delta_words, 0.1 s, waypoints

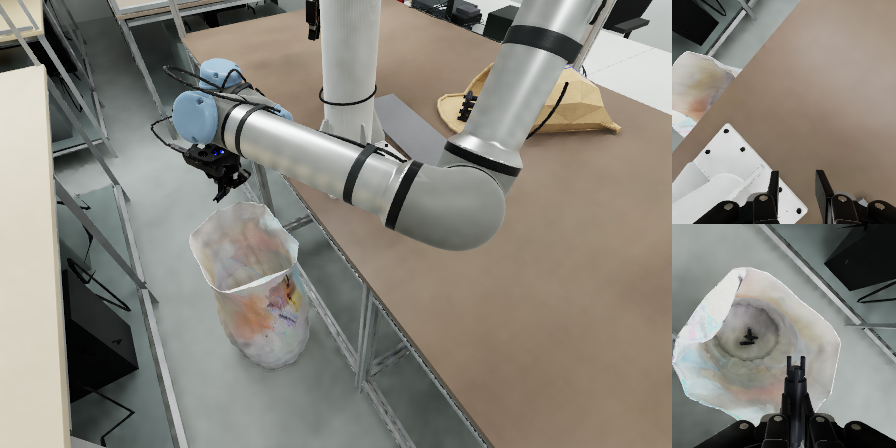R -294 586 634, -26 96 3, -91 -26 32, 12. L -70 376 1056, -19 96 -18, 26 23 94, 33. Camera 634, -1 75 66, 100 2 0

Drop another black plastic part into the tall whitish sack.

R left 2 up 1 away 2 tipaway 0 close 12 L right 1 away 1 tipaway 0 close 1
